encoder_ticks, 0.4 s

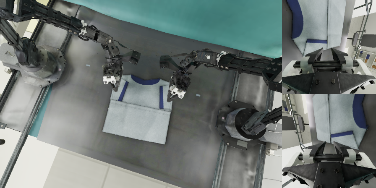R joints -29 12 35 51 63 -58, 20 -136 71, -66 23 -72, 74 3 -67, 31. L joints 22 13 35 -56 54 47, -2 97 72, -60 -31 -73, -74 -11 66, 31. Camera -167 -59 804, 22 6 -97, 29 -96 1
1716,2189,2448,2624,2770,1388,31,2296,2194,2441,1411,2658,2588,31

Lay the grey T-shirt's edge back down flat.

1765,2112,2462,2503,2599,1488,32,2237,2128,2450,1612,2498,2392,32
